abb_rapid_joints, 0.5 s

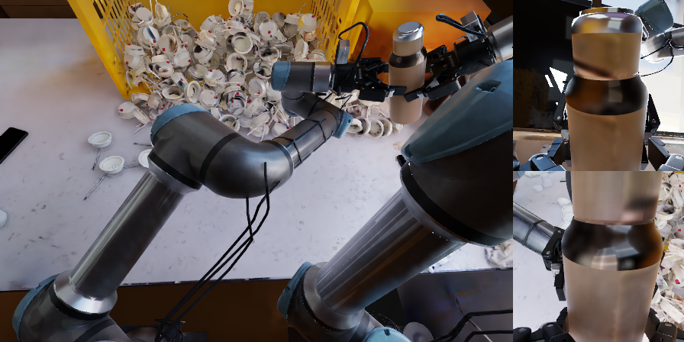R joints 45 -69 73 -67 -57 54, 571 -412 301, 11 66 -75, 96 -25 -8, 77. L joints 49 -23 46 -219 -150 160, 577 -397 322, -21 -97 13, -97 23 10, 88. Camera 77 -6 759, 50 -4 -87, -4 -100 3
T_ROB_R: MoveAbsJ [45.2,-69.2,73.5,-67.0,-57.0,53.5], vmax, fine, tool0;
T_ROB_R: g_MoveTo 77.3;
T_ROB_L: MoveAbsJ [48.7,-23.1,46.1,-218.9,-150.0,160.3], vmax, fine, tool0;
T_ROB_L: g_MoveTo 87.5;

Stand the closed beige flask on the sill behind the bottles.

T_ROB_R: MoveAbsJ [44.6,-67.2,59.5,-54.5,-57.3,52.9], vmax, fine, tool0;
T_ROB_R: g_MoveTo 37.6;
T_ROB_L: g_MoveTo 87.6;
